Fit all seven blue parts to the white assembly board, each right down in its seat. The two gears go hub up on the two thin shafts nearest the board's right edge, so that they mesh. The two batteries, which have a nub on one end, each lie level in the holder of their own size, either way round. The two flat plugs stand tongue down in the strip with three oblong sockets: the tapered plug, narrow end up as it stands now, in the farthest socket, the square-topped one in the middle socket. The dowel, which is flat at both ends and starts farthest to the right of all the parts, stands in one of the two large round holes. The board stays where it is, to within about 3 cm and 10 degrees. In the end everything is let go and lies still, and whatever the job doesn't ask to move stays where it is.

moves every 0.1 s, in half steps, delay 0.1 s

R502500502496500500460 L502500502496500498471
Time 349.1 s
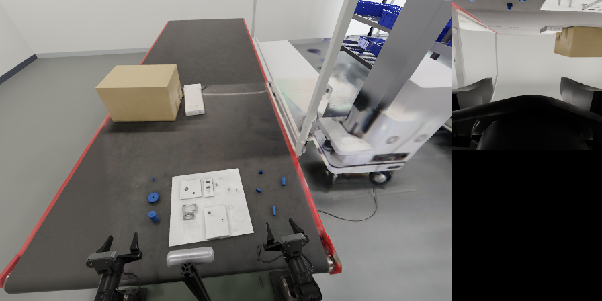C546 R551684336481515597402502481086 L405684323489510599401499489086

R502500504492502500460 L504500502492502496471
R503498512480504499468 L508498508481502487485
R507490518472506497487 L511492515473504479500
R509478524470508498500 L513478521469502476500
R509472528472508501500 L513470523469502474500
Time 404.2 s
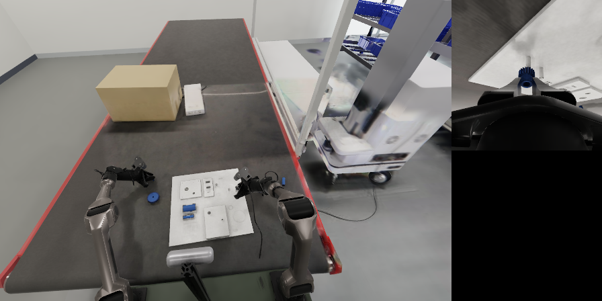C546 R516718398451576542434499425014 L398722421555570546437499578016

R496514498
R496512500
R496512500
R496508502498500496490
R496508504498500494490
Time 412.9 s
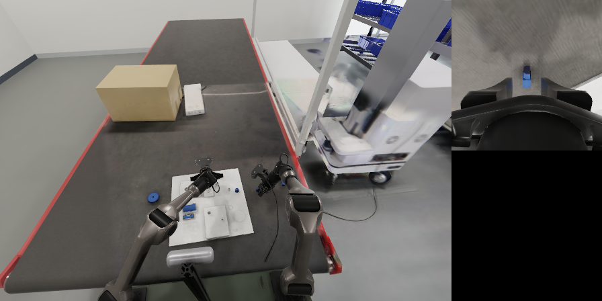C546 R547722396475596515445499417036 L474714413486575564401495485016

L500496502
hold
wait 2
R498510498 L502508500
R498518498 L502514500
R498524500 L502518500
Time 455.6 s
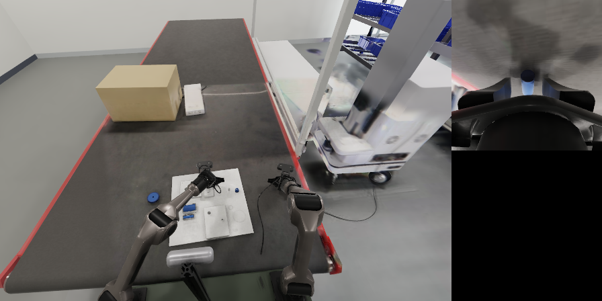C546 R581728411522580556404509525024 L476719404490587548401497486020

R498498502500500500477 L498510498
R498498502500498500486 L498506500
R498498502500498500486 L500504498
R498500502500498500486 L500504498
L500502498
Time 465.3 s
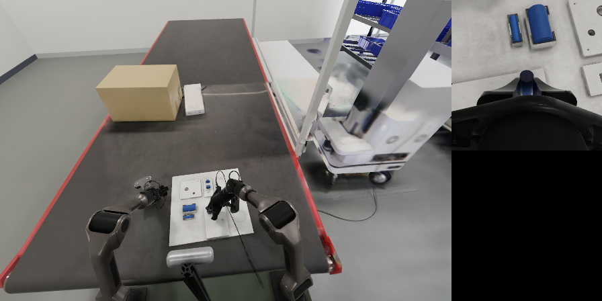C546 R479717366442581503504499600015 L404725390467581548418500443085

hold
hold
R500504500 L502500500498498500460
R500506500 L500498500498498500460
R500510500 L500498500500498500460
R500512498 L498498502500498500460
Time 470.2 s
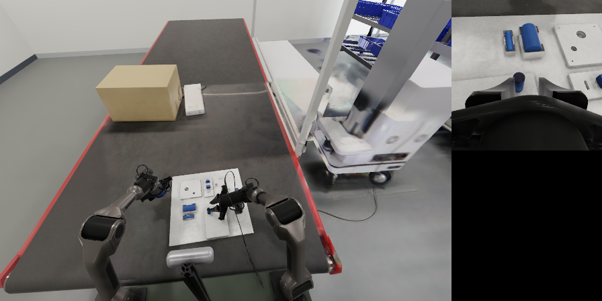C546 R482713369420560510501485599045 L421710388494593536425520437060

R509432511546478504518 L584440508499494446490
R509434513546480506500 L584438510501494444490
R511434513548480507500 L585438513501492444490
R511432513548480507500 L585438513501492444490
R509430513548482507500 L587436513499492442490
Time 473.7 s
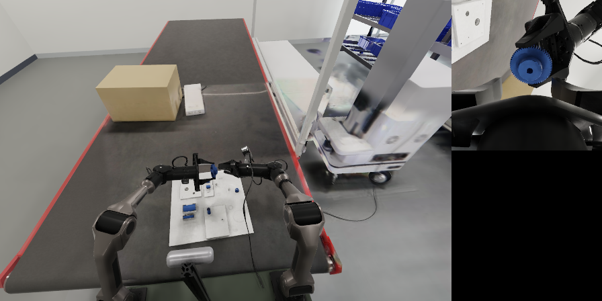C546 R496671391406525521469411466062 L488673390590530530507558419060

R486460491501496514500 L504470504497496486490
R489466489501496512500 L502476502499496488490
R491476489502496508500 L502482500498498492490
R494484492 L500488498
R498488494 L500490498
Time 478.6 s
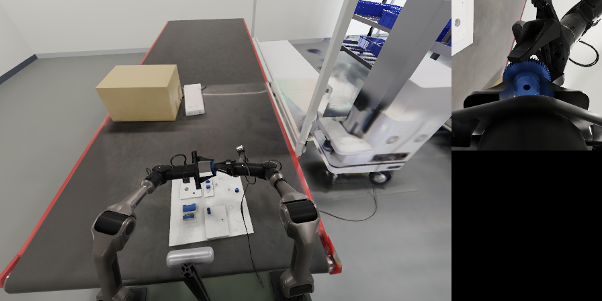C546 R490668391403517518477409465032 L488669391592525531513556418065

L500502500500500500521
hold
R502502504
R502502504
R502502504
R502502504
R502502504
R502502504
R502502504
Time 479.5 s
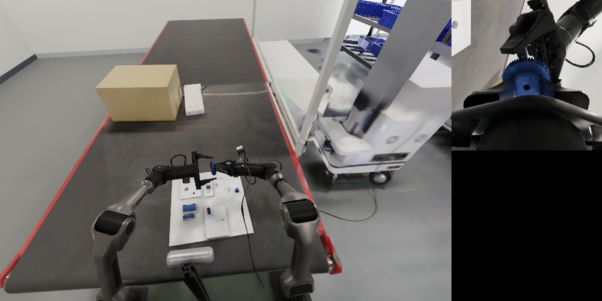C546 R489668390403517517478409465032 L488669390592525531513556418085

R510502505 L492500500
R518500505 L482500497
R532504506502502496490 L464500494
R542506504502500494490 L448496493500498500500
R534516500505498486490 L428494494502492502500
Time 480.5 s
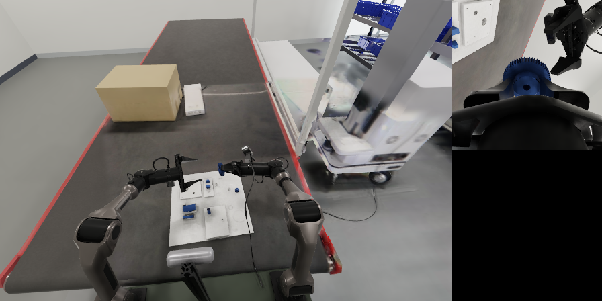C546 R499674393407531520463415462032 L467670388587527541521556420085

R502526504507502478490 L438504497500488502500
R500526504507502476490 L438506497500488502500
R502530504509502474490 L430510494500486504500
R504534506510502470490 L418512494498484504500
R504526506507502476490 L440510497498488502500
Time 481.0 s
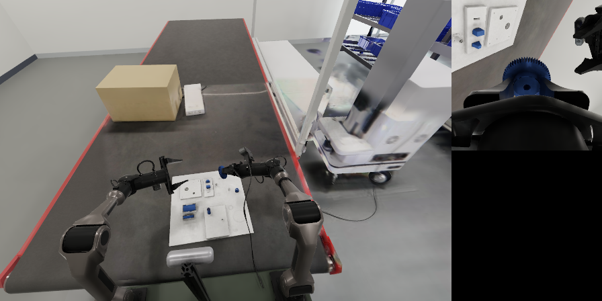C546 R500681393413545521450424459032 L451670388581528552530557423085

R504528508509504476490 L440512495498490504500
R505532510511504473490 L432514492498488504500
R507536512512504469490 L424514492496486504500
R507544510512504465490 L416516494496484506500
R509546513512506463490 L414518491496484506500
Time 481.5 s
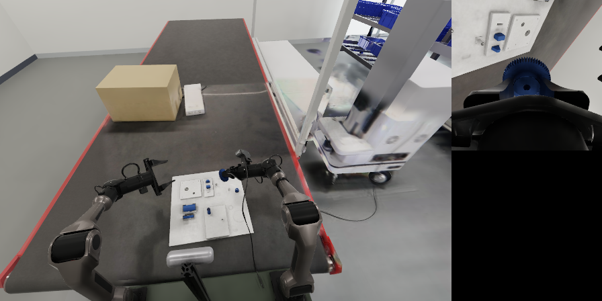C546 R500687394421557523440434456032 L438670388574529560537557427085

R511538515514506467490 L428518492496488504500
R513542517514506463490 L428520492496488504500
R517548519516508459490 L424520494496486504500
R515538519514508465490 L444518493496492504500
R517542523516508463490 L442518493496490502500
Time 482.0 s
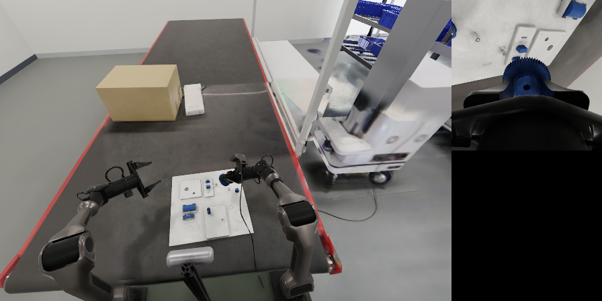C546 R501696393436573526426452453032 L420670387565531570545558432085

R521548525518508457490 L436520493496490502500
R519538525518506467490 L454518494496494502500
R519542527520506465490 L456518494496494502500
R520546531520508463490 L458518496496494502500
R518538531520508467490 L466518496496494502500
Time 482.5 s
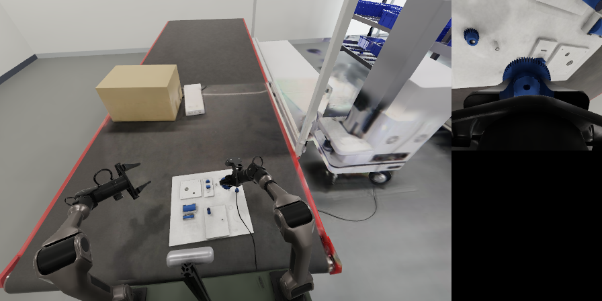C546 R503703394453583530418470452032 L410671386559532574549559436085

R518536531522506467490 L468518496496496502500
R518530533524504469490 L470518496496496502500
R516526535524502471490 L472518497494496502500
R512518535523500477490 L478518497
R508512534523500483490 L486516497
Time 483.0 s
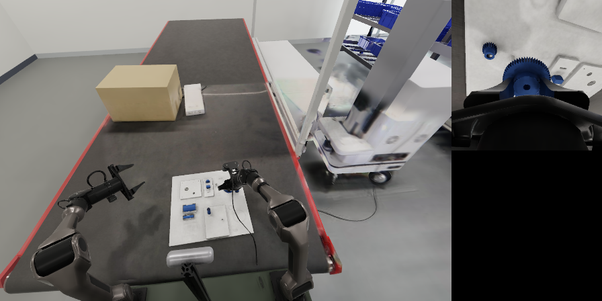C546 R505711393468589532413486453032 L403672385555533577551559438085

R506508536523500485490 L490514499
R504508536523498487490 L492512500496500500500
R504510534523496487490 L490512501
R502508536525496487490 L490514501
R500502534525496489490 L492512502
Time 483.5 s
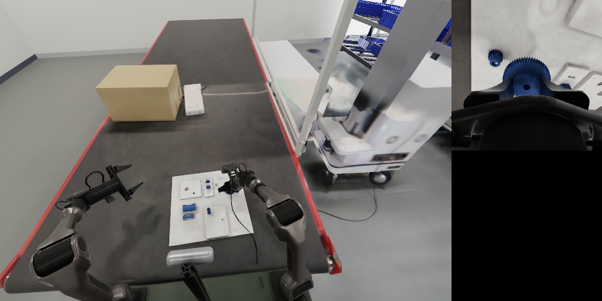C546 R506715394474591533411491454032 L402672385554533577552559438085

R500494534522496493490 L494514502
R498490532522494495490 L496514502
R498488532522494495490 L498514502
R498488534522494495490 L498514502
R498488534522494495490 L498514502
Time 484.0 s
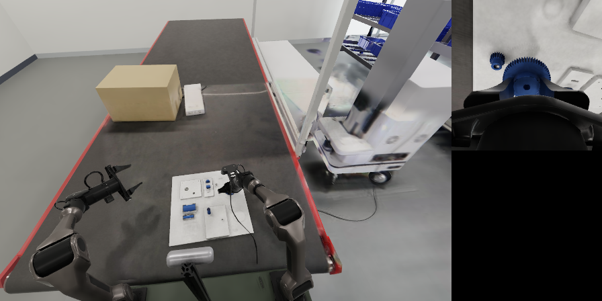C546 R506716394476591534411493455032 L401672385554533577551559438085

R498488530520494495490 L498512500
R497490524516496497490 L498506500
R497492516510498501490
R497494510506500500490
R498496506
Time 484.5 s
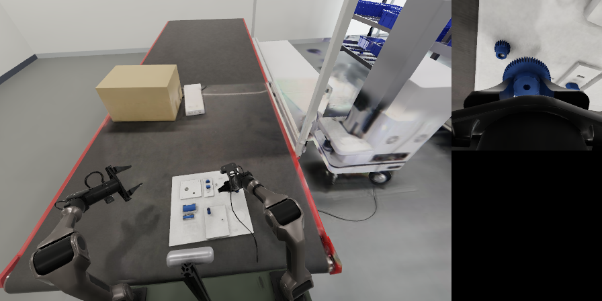C546 R506715398476588540412499452032 L401673385555534576551558437085

hold
hold
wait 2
R500504502
R500510502
R500514502
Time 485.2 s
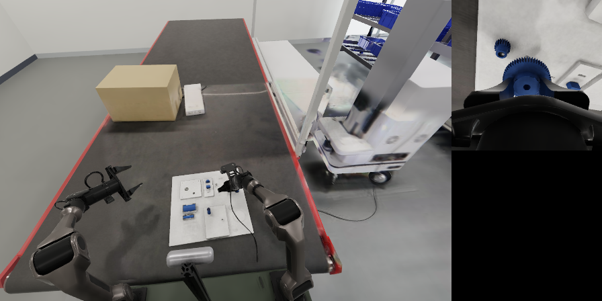C546 R506715398477588541412499452032 L401673385555534576552558437085

R500518498
R500520498
R498522496
R498516496
R500510496
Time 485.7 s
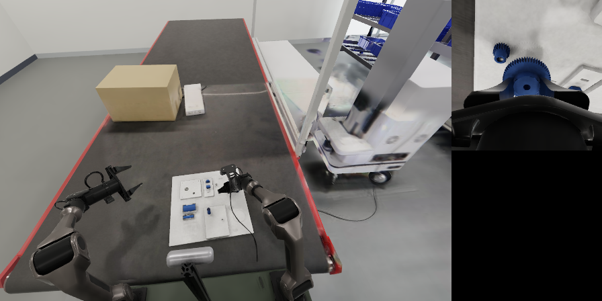C546 R506718398477588541412499453032 L401673385555534576552558437085

R500504498
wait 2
R502506498
R504510498
R504514498
R504514500
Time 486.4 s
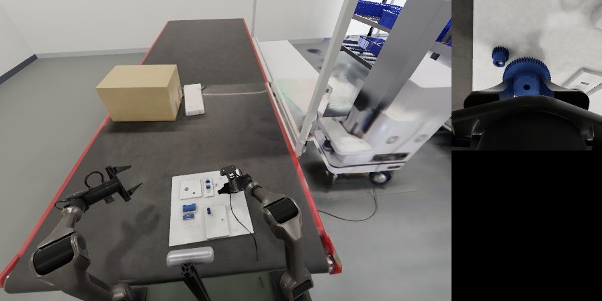C546 R506720398477588541412499452032 L401673385555534576552558437085

R502512500
R502508502
R502506502
R500504504
R500506504
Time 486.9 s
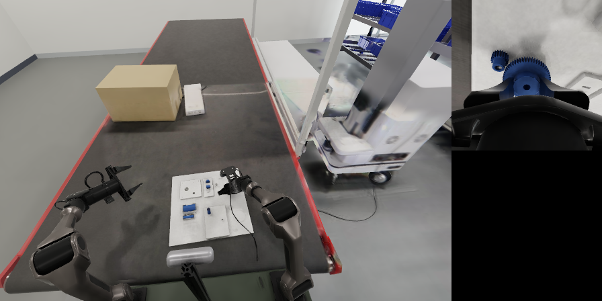C546 R506721398477588541412499452032 L401673385555534576552558437085

R502506506
R500506506
R500506504496500500490
R500506502488500495490
R500502498480500491490
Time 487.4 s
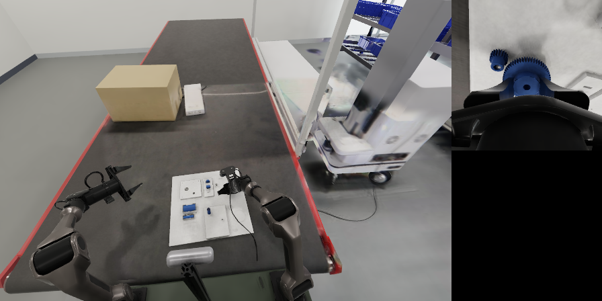C546 R505722399477589540412499452032 L401673385555534576552558437085

R500498496473500487490
R500496494469500484490
R500498492471500484490
R503498490475500487490
R503500490479500489490
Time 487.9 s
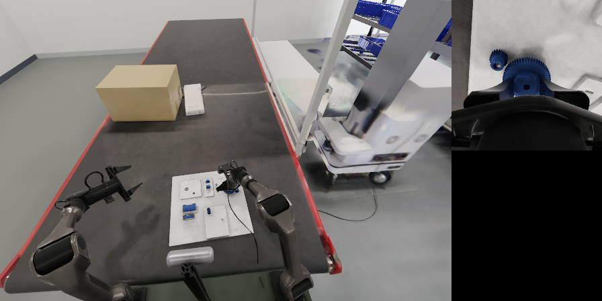C546 R505722399484596525412498452032 L401673385555534576552558437085

R503502488481500489490
R509502488482500491490
R513502489486500493490
R511504491490500495490
R508508494494500496490
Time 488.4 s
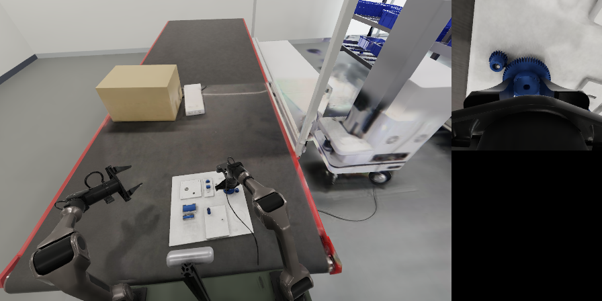C546 R505724400489598516412498453032 L401673385555534576552558437085

R508510496
R506508498498500498490
R506502500
R506502498
R506502498
R506502498
R506502498
R506502498
R506502498
R506502498
R506502498
R504502498
R504502498
R504502498
R504502498
R504502498
R504500498
R504500498
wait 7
R502500500500500500516
R500500500500500500516
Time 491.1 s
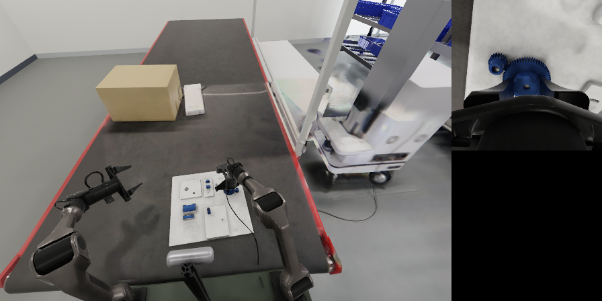C546 R505725400490598516412498452034 L401673385555534576552558437085

R500500500500500500513
R494500498
R492490498
R492482498
R490464497
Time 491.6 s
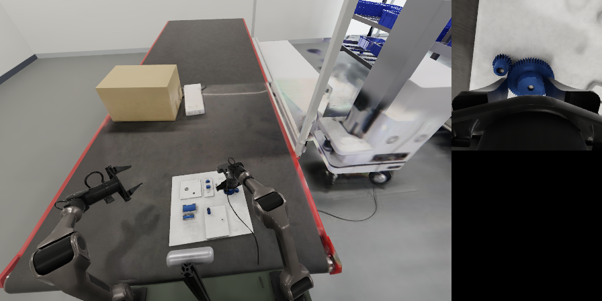C546 R506726400490598515412499453047 L401673385555534576552558437085

R488446499502500502500
R464436506514508507500
R439430511525516511500
R417432516533524516500
R403436517539526518500
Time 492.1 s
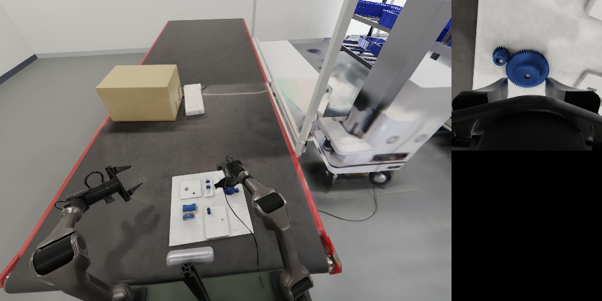C546 R502718401491597522409501459047 L401673385555534576552558437085

R427452512529518514500
R431450514529518516500
R435448517531518516500
R439448517529518516500
R439448515529514514500
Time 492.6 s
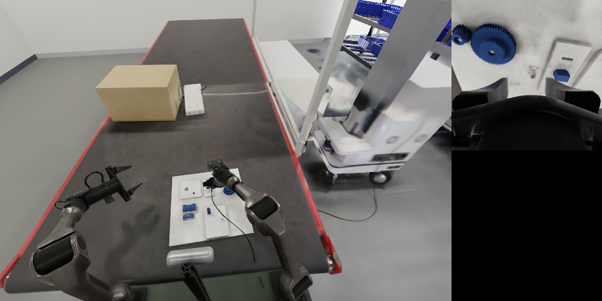C546 R490715402491592539404502474047 L401673385555534576552558437085

R445448515525510513500
R447448517525510513500
R449452517523508513500
R455458516521506511500
R463464514518502509500
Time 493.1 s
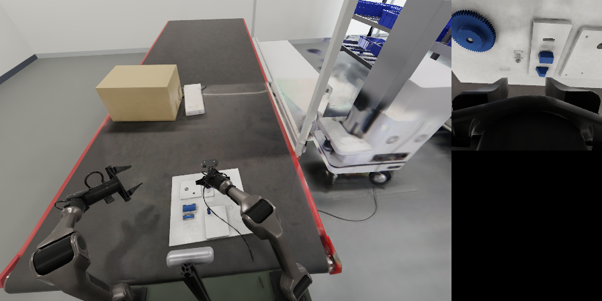C546 R484711403492587549401501483047 L401673385555534576552558437085

R465468512518500507500
R463470514518500509500
R459470514518502509500
R457470512518502509500
R463470510516500509500
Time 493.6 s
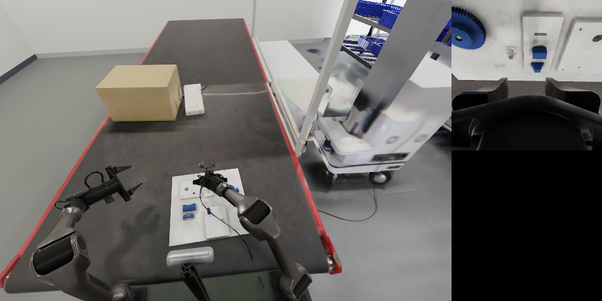C546 R481711404493584553401501487047 L401673385555534576552558437085

R469468510514498507500
R475468511514496507500
R477468511512496505500
R478468509512494505500
R478470507510494505500
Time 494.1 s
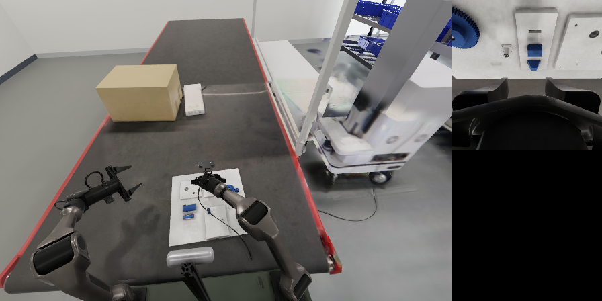C546 R479711404493583555401500487047 L401673385555534576552558437085

R482474505510496505500
R488478505508498504500
R494484504
R498488502
R500490502
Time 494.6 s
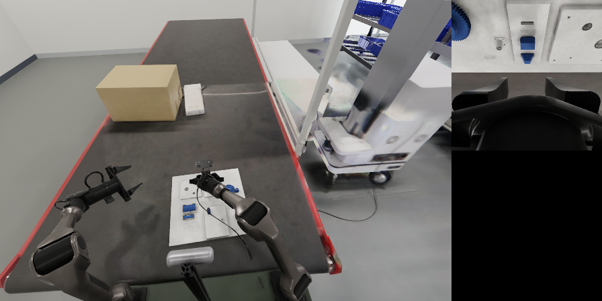C546 R477709405491581558401499486047 L401673385555534576552558437085

R500492500
R500496500
hold
hold
hold
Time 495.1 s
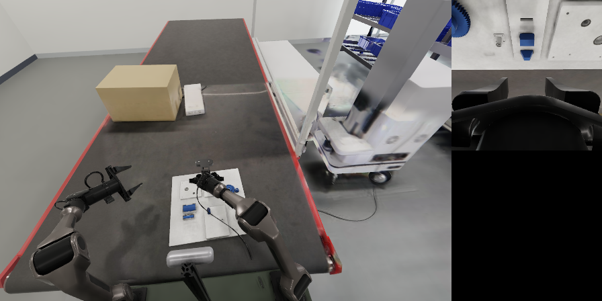C546 R477707405490580559401499486047 L401673385555534576552558437085

R500518500
R498534500
R498550498
R500564496
R500568496
R502564496494500496500
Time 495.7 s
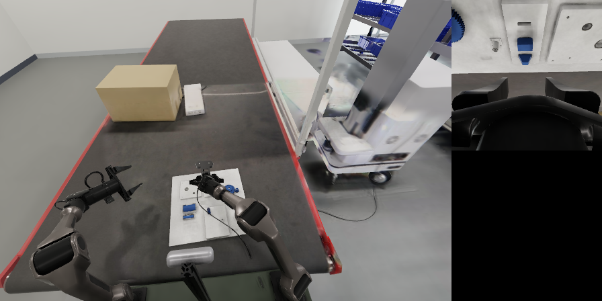C546 R476713405489579560401497486047 L401673385555534576552558437085

R502556496
R504542496
R504538496
R504536496
R506538494
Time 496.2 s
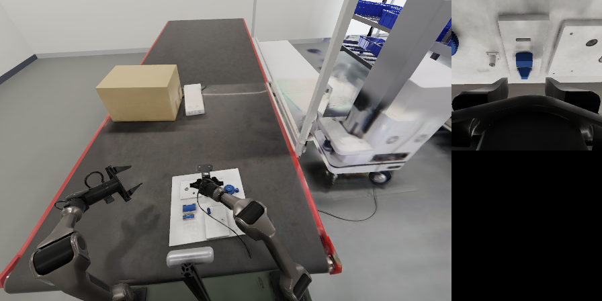C546 R476718406489579560401497485047 L401673385555534576552558437085

R506540494
R506542494
R506538494
R506532494
R506526494
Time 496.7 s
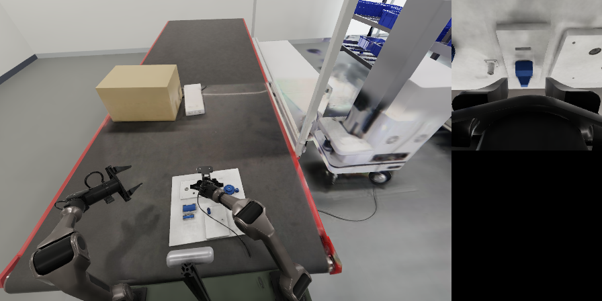C546 R476721406489579560401497485047 L401673385555534576552558437085

R508524492
R508522492
R508522492
R506518494
R504512496
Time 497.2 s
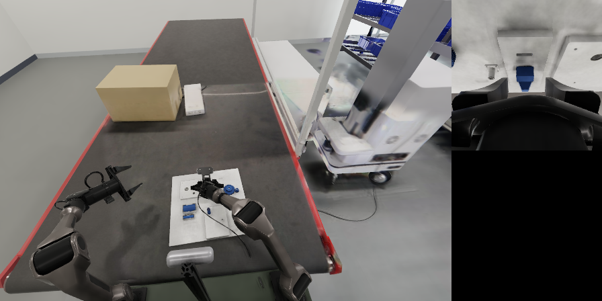C546 R476723405490580559401498485047 L401673385555534576552558437085

R504508498
R504504498
hold
hold
hold
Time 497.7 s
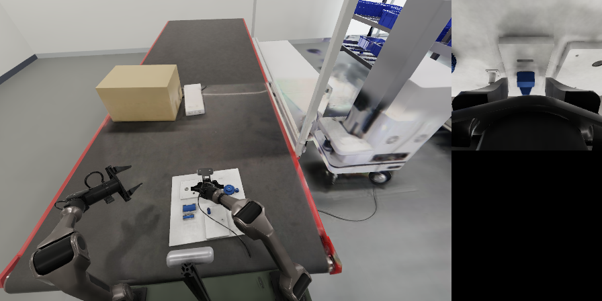C546 R477724405490580559401499485047 L401673385555534576552558437085

hold
R502500500500500500460
R500500500500500500460
R500498500500500500469
R500498502500500500481
R500498502500500500481
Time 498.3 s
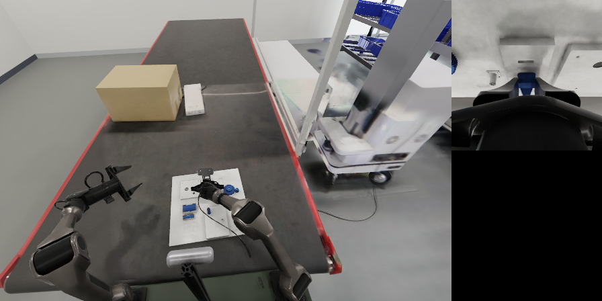C546 R477724405490581558401499485020 L401673385555534576552558437085

R500498502500500502481
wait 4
R500496502
R502494504496500500490
R500490504492500500490
R498486504488500499490
R498488504484498499490
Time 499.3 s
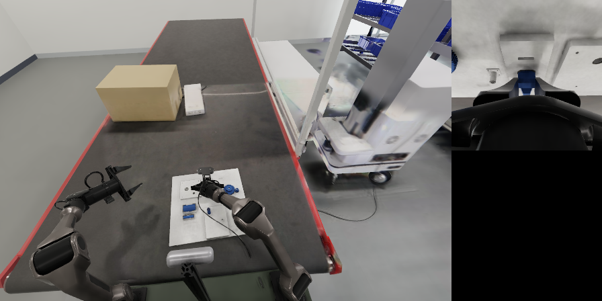C546 R477723405490583555401497486020 L401673385555534576552558437085

R498490504482498499490
R498490502480498499490
R498490502480498499490
R498492500486498499490
R498496500490498499490
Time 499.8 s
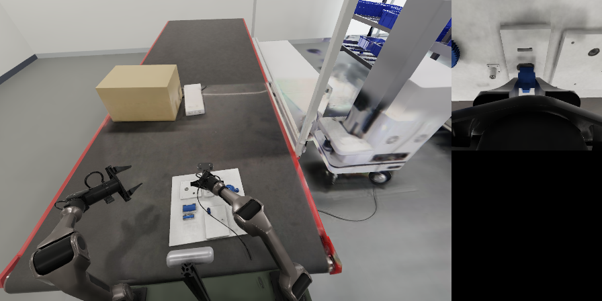C546 R476721406490589544401496486020 L401673385555534576552558437085

R500504498494500498490
R504512496494500496490
R506514496
R504510498
R500504500
